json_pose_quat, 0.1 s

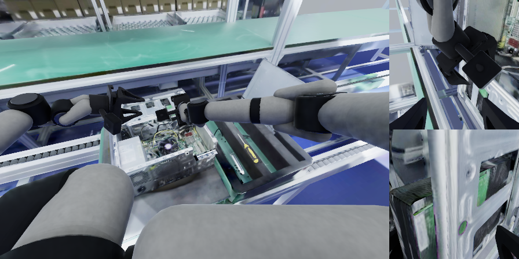R 608 129 245, 69 30 -65, 60 26 76, 78. L 467 238 377, 44 -81 -39, -18 34 -92, 48. Base. Camera 63 62 693, 69 0 -72, 0 -100 0
{"right": {"position": [0.608, 0.129, 0.245], "rotation": [0.227, 0.499, 0.760, 0.349], "gripper": 0.078}, "left": {"position": [0.467, 0.238, 0.377], "rotation": [0.135, -0.203, 0.807, -0.537], "gripper": 0.048}, "base": [0.000, 0.000, 0.000]}

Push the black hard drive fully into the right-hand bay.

{"right": {"position": [0.608, 0.130, 0.244], "rotation": [0.227, 0.496, 0.760, 0.355], "gripper": 0.077}, "left": {"rotation": [0.134, -0.203, 0.807, -0.538], "gripper": 0.049}}
